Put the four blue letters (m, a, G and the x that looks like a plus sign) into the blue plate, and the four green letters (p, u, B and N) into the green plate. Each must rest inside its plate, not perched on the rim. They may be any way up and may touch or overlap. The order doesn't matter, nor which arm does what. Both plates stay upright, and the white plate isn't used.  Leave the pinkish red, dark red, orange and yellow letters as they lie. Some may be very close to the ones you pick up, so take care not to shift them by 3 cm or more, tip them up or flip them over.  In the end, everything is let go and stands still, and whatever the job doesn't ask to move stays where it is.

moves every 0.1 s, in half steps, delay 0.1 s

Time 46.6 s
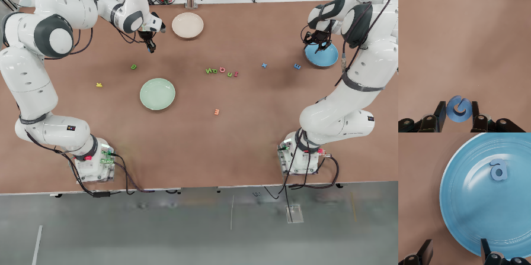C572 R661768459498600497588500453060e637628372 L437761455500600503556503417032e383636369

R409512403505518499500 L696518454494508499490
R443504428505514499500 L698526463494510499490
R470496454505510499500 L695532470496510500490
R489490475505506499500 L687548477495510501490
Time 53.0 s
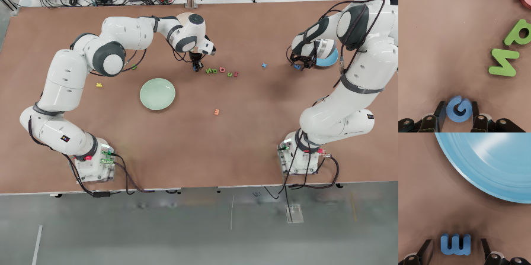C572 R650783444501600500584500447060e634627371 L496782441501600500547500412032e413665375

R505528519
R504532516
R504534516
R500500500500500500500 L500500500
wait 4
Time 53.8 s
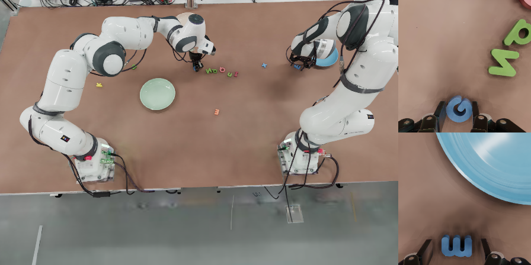C572 R649783444501600501585500447060e634628372 L496782441501600500547500412032e413665375

hold
hold
hold
hold
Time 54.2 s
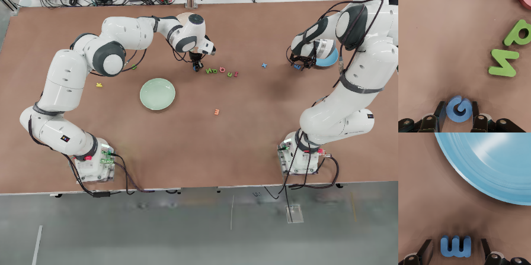C572 R650783444501600501584499446060e633628372 L496782441501600500547500412032e413665375

hold
hold
hold
R500494500
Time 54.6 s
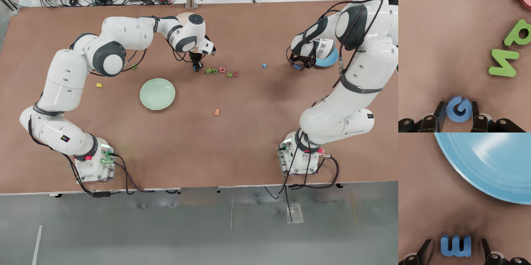C572 R650783444501600501584500446060e633628372 L496782441501600500547500412032e413665375

R500488500
R500488500500500500460
R500488500500500500460
R498492499500500500460
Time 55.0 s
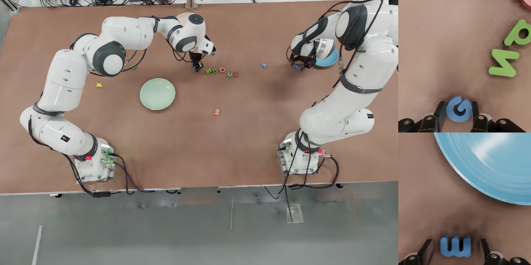C572 R650782445501600501584500446042e633627372 L496782441501600500547500412032e413665375

R500500496499500502460
R499500495497500501465
R500500496497500501465
R500500496497500501465
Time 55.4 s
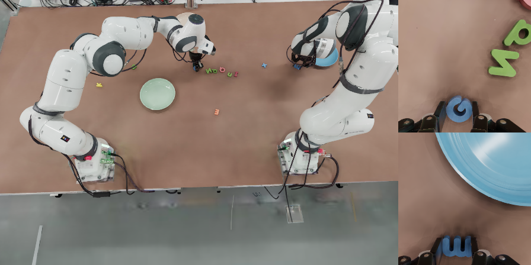C572 R650782445501600501584500446035e633627371 L496782441501600500547500412032e413665375

R500500496
R500500496
R500500496
R500500496
R500500496
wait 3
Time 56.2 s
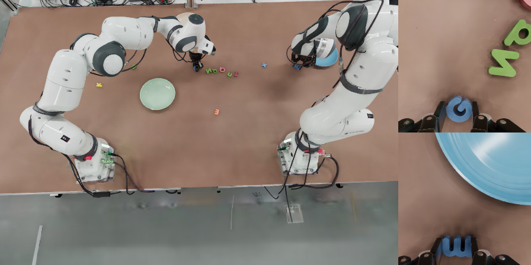C572 R650782444500600501584500446035e633627371 L496782441501600500547500412032e413665375

hold
hold
hold
hold
R501494503 L498502499500500500514
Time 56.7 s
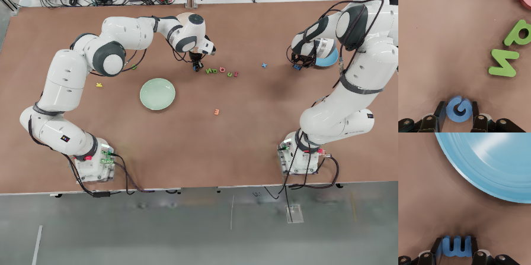C572 R649782444500600500584500446035e633627371 L496782441501600500547500412032e413665375

R501488503 L498504499500500500514
R501458503 L498504499500500500514
R502428504 L498502499500500500510
R512402512 L500492500
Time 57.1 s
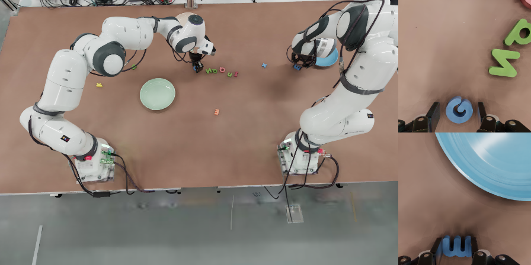C572 R649780443499600499584500446035e633625368 L496783441501600501547500412046e413665375

R521386515 L500486500
R552406529 L500458500
R578434540 L500430500
R615478557 L509406496
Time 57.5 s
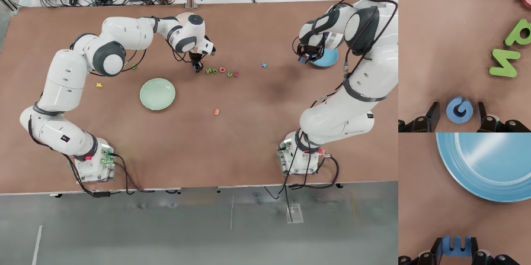C572 R653767445498600499584501446035e634621362 L496782441501600501547500412046e412664375

R643516572500500496490 L518390490499504502500
R646544576 L544418477498510503500
R638568581 L571452468495516504500
R598570570 L592496467495520504508
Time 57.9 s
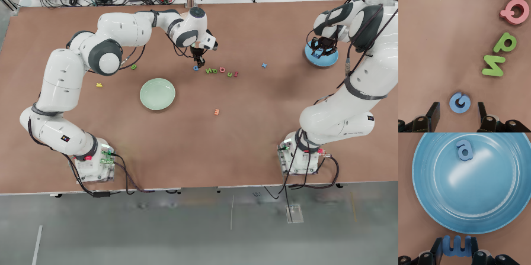C572 R672763451499600500584500446035e639623364 L500771441502600502545501410046e413661373

R563562561500502500490 L606528468498520503508
R529544548 L592538479498516503509
R508524537 L571534491499510502500
R500512528 L539516505501506503500
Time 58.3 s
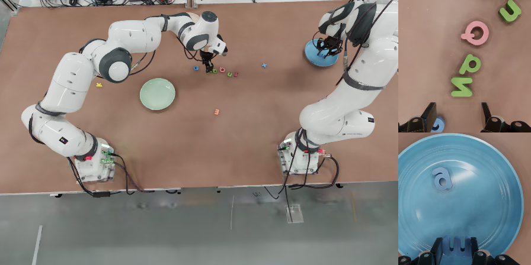C572 R683771456500600498584499445035e643630374 L514775434502600499535499406055e420670371

R497506524 L517498515
R497506521 L504484516
R497508521 L502478513503500507500
R496508519 L500480507503500507500
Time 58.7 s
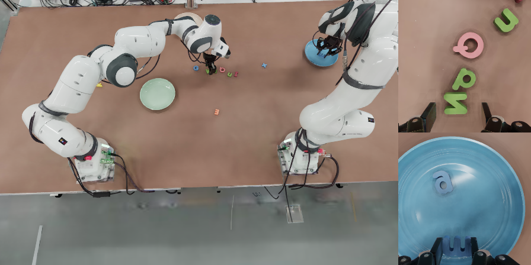C572 R683771457500600498584499445035e643631374 L516777435503600499534498406055e422675371

R496508519 L501482505501500505500
R496508519 L502486504
R496508519 L503488502
R496508519 L503488502
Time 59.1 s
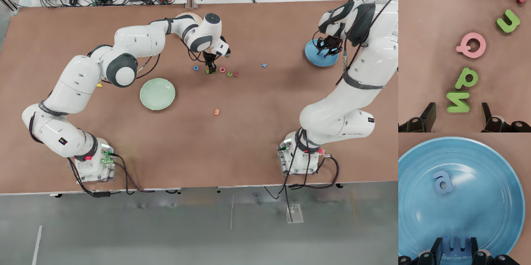C572 R683771457500600499584499445035e643631374 L515776436502600499535499406055e422675371

R499508518 L503488502
R501510514 L503488502
R503510511 L503486502
R503508507 L503486502
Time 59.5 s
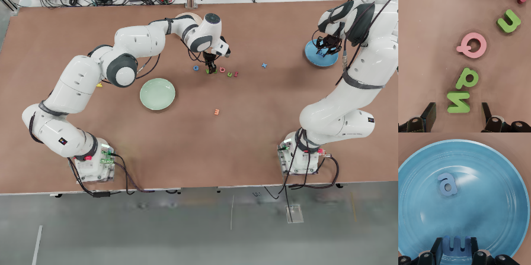C572 R682771459499600499584500445035e643631375 L515777436502600499535498406055e422675371

R503506507 L504486500
R503506507 L504486500
R503504507 L503486499
R502504504 L503486499
R502506504 L503486499
R502506504 L503486499
R502506504 L503486499
R502506504 L504488500
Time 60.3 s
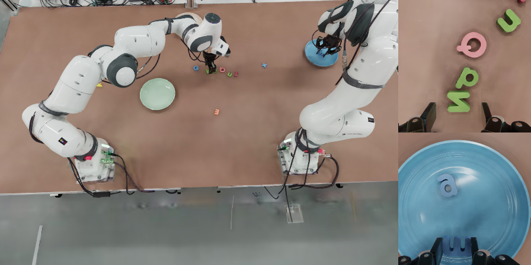C572 R682772459499600499584500445035e643632375 L515776436502600499535499406055e423675371

R502506504 L505492503
R502504504 L503498502
R504504505 L500502504
R504502505 L498504503
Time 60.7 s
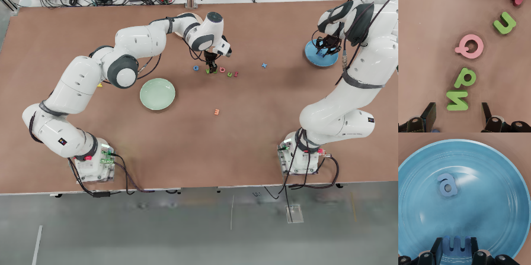C572 R682772459499600499584500445035e643632375 L516774436501600499534499406055e423676370

R502502504 L498504503
R502500504 L498502503
R502500504 L500502504
R502500504 L500500504
R502506504 L499506506
R504512505 L499512506
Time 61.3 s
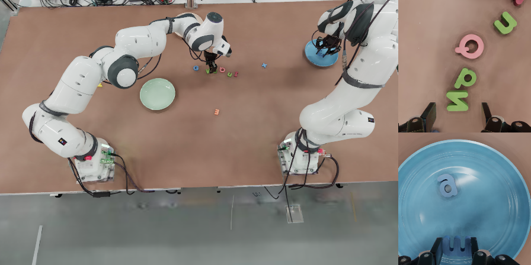C572 R682772459499600499584500445035e643632376 L516775436501600499534499406055e423676371

R502512504 L499512506
R504516505 L499516506
R503516507 L499518506
R505516508 L501516505
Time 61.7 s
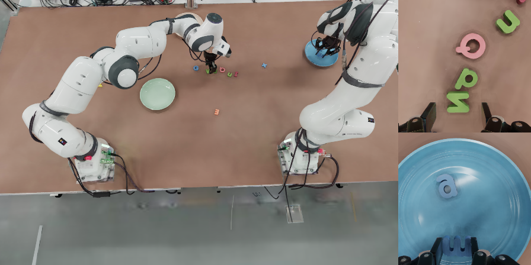C572 R682774459499600499584500445035e643633377 L516776436500600499534499406055e424677371

R505518508 L501518505
R506518506 L503518507
R504516505 L503516507
R502516504 L503518507
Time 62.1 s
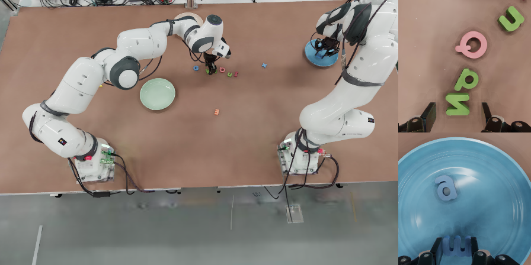C572 R683776460499600499584500445035e644634378 L515779436500600499535499406055e424679371

R502516504 L503520507
R502514504 L505518508
R502512504 L505516508
R502510504 L507514509
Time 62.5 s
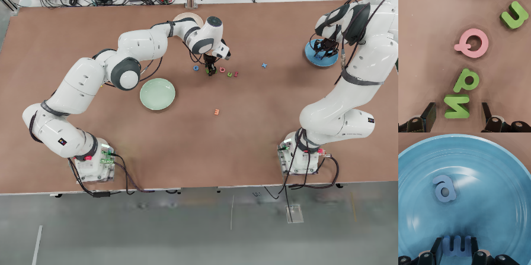C572 R683779460499600499584500445035e644636379 L515781436499600498535499406055e424681371

R502508504 L507512509
R502506504 L507512509
R502504504 L507512509
R502504504 L507512509
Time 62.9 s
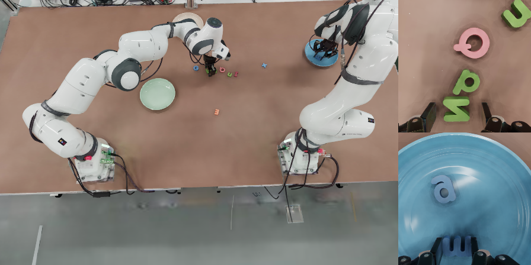C572 R683780460499600499584500445035e644636380 L515783435499600498535499406055e424682371

R502504504 L507512509
R501504503 L507516509
R501504503 L505518508
R501504503 L505522508
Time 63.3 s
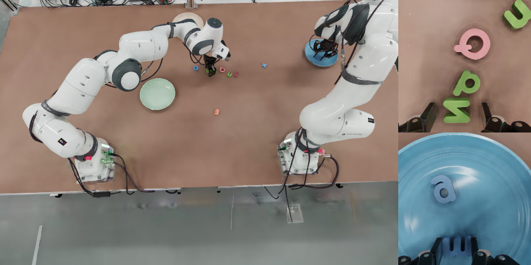C572 R683780460499600499584500445035e644636380 L515783436499600499535499406055e425682371

R502504504 L505524508
R501504503 L503528507
R500500500 L500500500500500500500
hold
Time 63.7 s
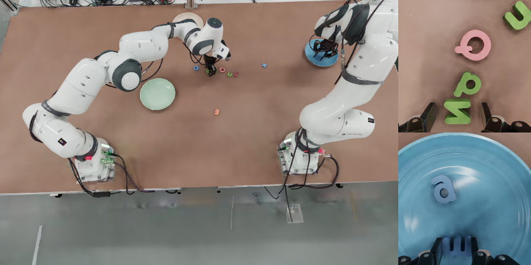C572 R683780460499600499584500445035e644636380 L515783436500600499535499406055e425682371

hold
hold
L500498500500500500460
L500496500502500501460
L500496500502500501460
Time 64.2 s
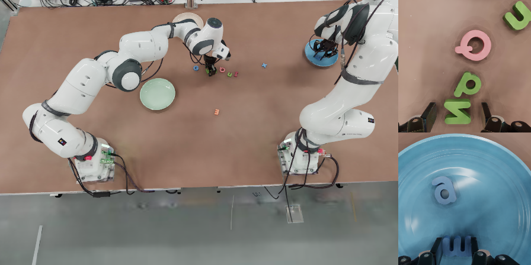C572 R683780460500600500584500445035e644636380 L516783436500600499535499406047e425682371

L498500496502500501462
L496502495501500503470
R499500497 L495502497501500503470
R499500497 L495502497501500503470
